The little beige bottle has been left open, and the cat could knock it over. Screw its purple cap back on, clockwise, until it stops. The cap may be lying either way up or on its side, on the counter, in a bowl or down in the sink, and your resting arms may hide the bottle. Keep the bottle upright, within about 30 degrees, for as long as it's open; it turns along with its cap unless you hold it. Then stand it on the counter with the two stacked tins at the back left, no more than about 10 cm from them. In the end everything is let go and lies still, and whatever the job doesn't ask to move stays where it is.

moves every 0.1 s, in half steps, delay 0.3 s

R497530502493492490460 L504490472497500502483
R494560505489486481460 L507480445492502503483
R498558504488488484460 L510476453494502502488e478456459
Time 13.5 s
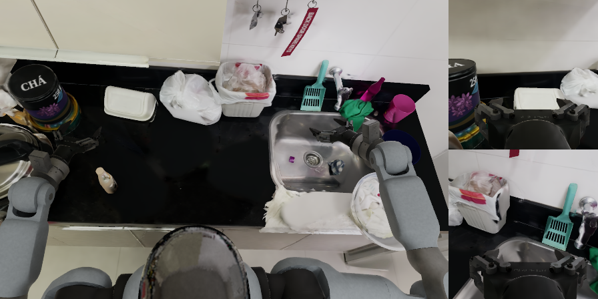C563 R609726397468560574591497542103e644681253 L409725385519527594598497481102e386731226

R497562502488488484470 L509476451495502504500e474446454
R496568505486486481482 L509478441492502506500
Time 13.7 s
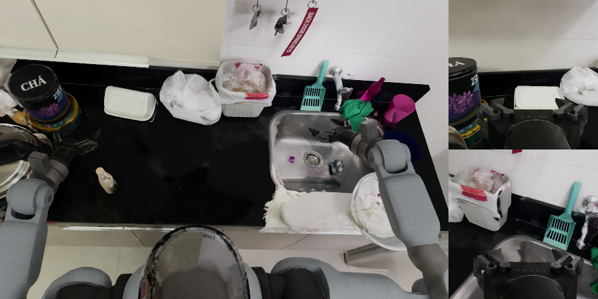C563 R608730398468564570588493547077e644678256 L409724380519530593598497480088e385729223

R497558502487488482490 L510480453495502504500
R500558503487488482500 L511478450495502504500e494460455
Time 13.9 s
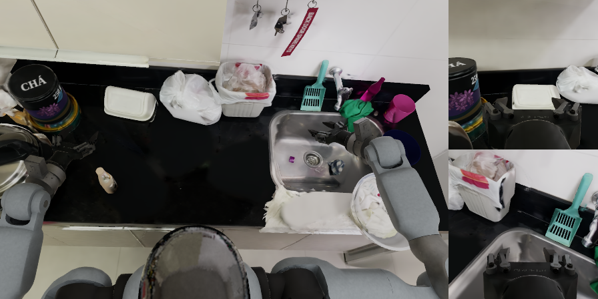C563 R608736398468568567585490551056e644672261 L410722375520532593598498480086e384725219

R498570504486484481500 L509482437492502503500e491440443
R498558501488488484500 L509482451495502506500
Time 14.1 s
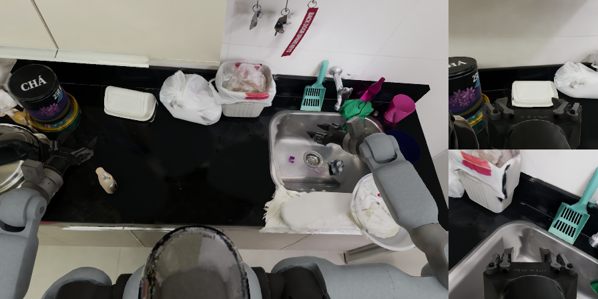C563 R607742399470573562582487555048e643666266 L411720370520534592598499479086e383721215

R502560499487488482500 L508490450495504504500
R501568502486484478500 L507492435494506502500e516454437
